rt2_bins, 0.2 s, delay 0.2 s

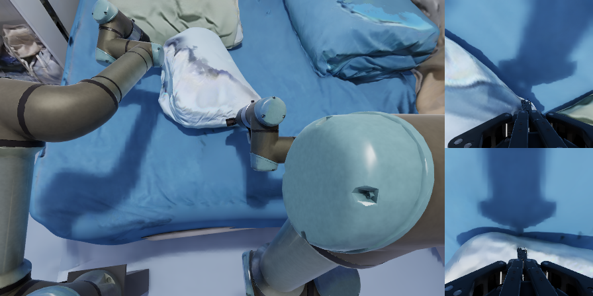R 536 -180 62, 49 11 -86, -21 98 0, 0. L 923 123 50, 34 -40 -85, 72 70 -4, 0. Camera 84 -18 759, 43 -12 -89, -12 -99 7

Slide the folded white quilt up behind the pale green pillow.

0 128 128 128 128 128 128 254 125 136 129 128 128 128 255
